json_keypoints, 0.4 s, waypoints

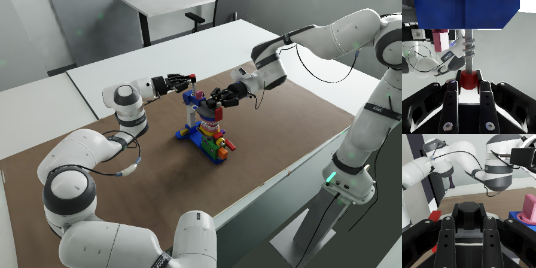R 420 33 273, -1 100 -1, 99 1 -13, 29. L 548 35 321, -25 -97 1, 96 -25 -13, 26. Camera -175 522 868, 57 -42 -70, -59 -81 0
{"right": {"points": [421.0, -86.7, 274.7, 395.5, 33.1, 276.7, 444.1, 33.5, 270.1]}, "left": {"points": [577.7, 150.8, 319.5, 570.0, 28.8, 318.2, 525.7, 40.3, 324.4]}}

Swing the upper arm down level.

{"right": {"points": [420.9, -86.9, 274.9, 409.8, 33.0, 274.9, 429.8, 33.1, 272.2]}, "left": {"points": [572.4, 153.7, 312.5, 552.3, 34.9, 314.3, 532.8, 40.0, 316.6]}}
